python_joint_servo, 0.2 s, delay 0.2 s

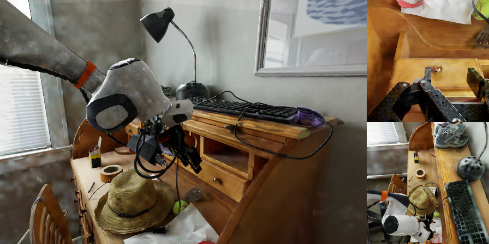R joints -26 20 -1 -108 19 163 -28, 675 -344 270, 51 -17 -84, 29 96 -1, 49. Camera 246 -654 524, 76 61 -22, 63 -78 0
arm.servo_j([-0.452, 0.350, -0.015, -1.887, 0.339, 2.842, -0.481])
arm.gripper.move(0.049)

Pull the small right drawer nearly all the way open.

arm.servo_j([-0.553, 0.527, 0.110, -1.739, 0.443, 2.938, -0.626])
